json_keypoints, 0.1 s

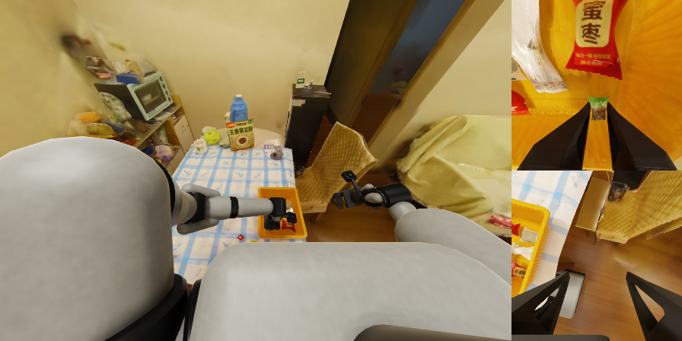R 429 -331 148, 48 13 -87, 26 -97 0, 89. L 354 -10 20, -2 1 -100, -100 1 2, 25. Base. Camera 66 61 711, 69 0 -72, 0 -100 0
{"right": {"points": [371.3, -346.9, 251.7, 415.4, -278.6, 147.9, 443.3, -384.2, 147.8]}, "left": {"points": [356.0, -11.1, 140.4, 331.3, -9.8, 20.8, 376.6, -10.1, 20.0]}, "base": [0.0, 0.0, 0.000]}

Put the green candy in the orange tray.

{"right": {"points": [371.2, -346.9, 251.7, 415.4, -278.6, 148.0, 443.3, -384.1, 147.8]}, "left": {"points": [356.2, -12.6, 140.9, 333.7, -11.7, 21.3, 375.2, -12.1, 20.6]}}
